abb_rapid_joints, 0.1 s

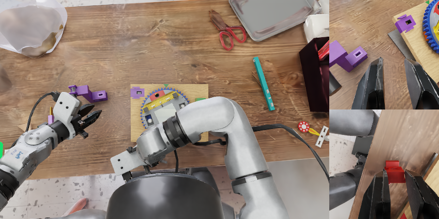R joints -96 -7 91 -8 81 62 -4, 139 69 53, -6 18 -98, 93 36 1, 19. L joints -16 105 -42 -19 -84 -1 -17, 268 190 131, 58 -56 -59, -61 -78 14, 23. Camera 106 9 737, 24 -1 -97, -5 -100 0
T_ROB_R: MoveAbsJ [-96.0,-6.5,91.1,-8.5,80.7,62.0,-3.6], vmax, fine, tool0;
T_ROB_R: g_MoveTo 19.0;
T_ROB_L: MoveAbsJ [-16.1,105.2,-42.1,-19.5,-83.9,-1.0,-17.5], vmax, fine, tool0;
T_ROB_L: g_MoveTo 23.4;

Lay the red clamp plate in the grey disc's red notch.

T_ROB_R: MoveAbsJ [-101.6,-13.0,85.1,-15.0,85.3,64.0,-2.4], vmax, fine, tool0;
T_ROB_R: g_MoveTo 0.0;
T_ROB_L: MoveAbsJ [-17.3,107.7,-40.9,-24.4,-79.2,-2.0,-14.8], vmax, fine, tool0;
T_ROB_L: g_MoveTo 24.3;
